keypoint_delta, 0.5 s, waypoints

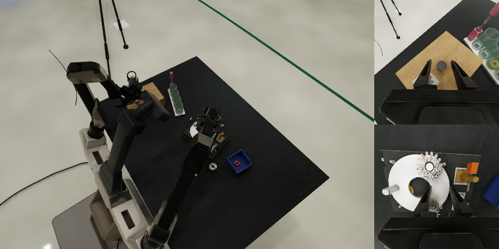R 115 981 572, 25 92 30, 77 0 -64, 45. L -290 919 845, 19 57 80, 97 0 -23, 51. Camera 1038, -1 84 55, 100 1 0

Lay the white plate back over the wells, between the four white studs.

R500501499490501509509501494 L500500500505500499496500501
